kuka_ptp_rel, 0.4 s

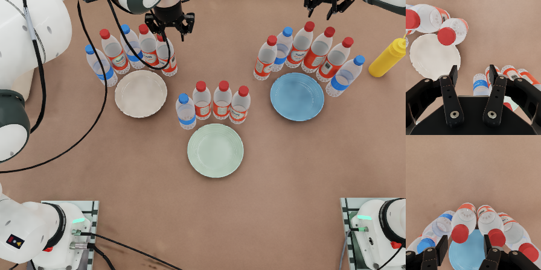R joints 13 17 6 -96 -2 114 32, 616 -322 268, 1 0 -100, -22 -97 0, 54. L joints -27 21 -9 -91 4 113 -36, 541 136 272, 1 -1 -100, -3 -100 1, 54. Camera -32 37 1048, 31 1 -95, -1 -100 -2

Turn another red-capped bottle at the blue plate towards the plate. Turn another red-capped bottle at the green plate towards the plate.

R: PTP_REL {A1 -1.43, A2 -2.09, A3 0.00, A4 -2.92, A5 0.27, A6 0.76, A7 -3.52}
R: GRIP(54.2)
L: PTP_REL {A1 -3.12, A2 -3.24, A3 -1.77, A4 -4.65, A5 0.05, A6 1.38, A7 -6.11}
L: GRIP(54.4)
